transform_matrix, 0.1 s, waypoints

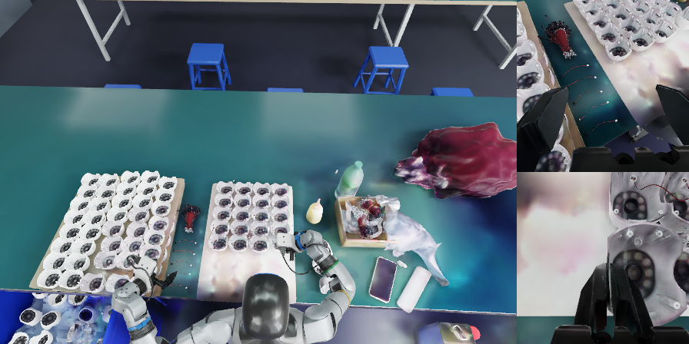R 293 -51 52, 2 60 -80, 100 0 2, 3. L 164 347 210, 72 -39 -58, -46 -89 4, 82. Camera -121 16 1184, 57 3 -82, 4 -100 -1
right matrix: -0.018 1.000 0.017 0.293 0.801 0.004 0.598 -0.051 0.598 0.024 -0.801 0.052; gripper: 0.003
left matrix: 0.529 -0.457 0.715 0.164 -0.235 -0.889 -0.394 0.347 0.816 0.040 -0.577 0.210; gripper: 0.082

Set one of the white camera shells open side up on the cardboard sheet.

right matrix: -0.033 0.999 0.011 0.297 0.803 0.020 0.596 -0.050 0.596 0.029 -0.803 0.030; gripper: 0.000
left matrix: 0.528 -0.457 0.715 0.164 -0.235 -0.888 -0.394 0.347 0.816 0.040 -0.577 0.210
